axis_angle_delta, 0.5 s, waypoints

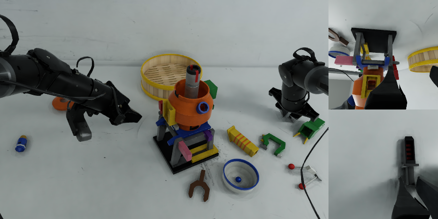R 542 -380 17, 25 -36 -90, -82 -58 0, 26. L 433 97 133, 35 -61 -71, 86 51 -1, 63. Camera 14 19 515, 74 -1 -67, 0 -100 1

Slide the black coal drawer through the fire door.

right position: 0.0 -0.2 0.1; rotation: -0.92 -0.39 0.10 0.8
left position: 0.0 0.0 0.0; gripper: 6.3
